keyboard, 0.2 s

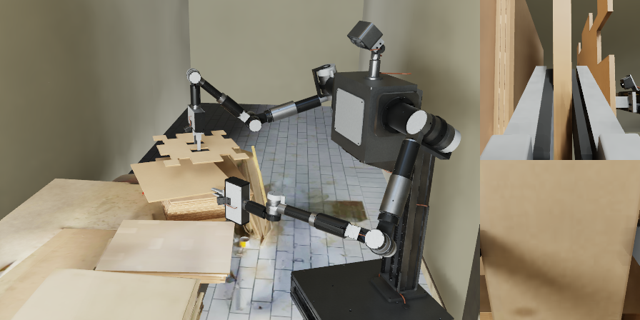R -185 671 2030, 1 100 0, -28 0 96, 59. L -93 736 1679, -70 1 72, 0 -100 1, 5. Base. Camera 913, 0 34 94, 100 0 0

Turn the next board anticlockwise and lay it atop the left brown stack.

R> x19 L> d16 f1 s22 q8 x5
